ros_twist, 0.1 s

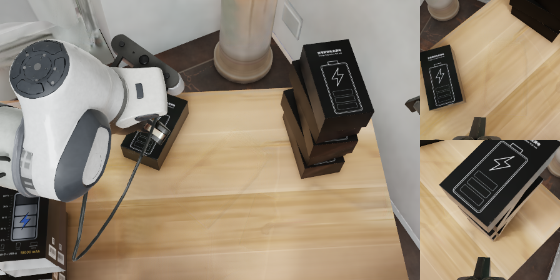R 483 -349 387, 29 31 -91, 76 -65 2, 0. L 451 109 389, 32 -25 -92, -64 -76 -1, 0. Camera 6 18 1166, 47 -1 -88, -2 -100 0

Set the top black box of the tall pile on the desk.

right_twist: {linear: {x: 0.066, y: 0.005, z: -0.009}, angular: {x: -0.05, y: 0.04, z: 0.43}}
right_gripper: {position: 0.000}
left_twist: {linear: {x: 0.067, y: -0.138, z: -0.011}, angular: {x: 0.02, y: 0.02, z: -0.36}}
left_gripper: {position: 0.000}
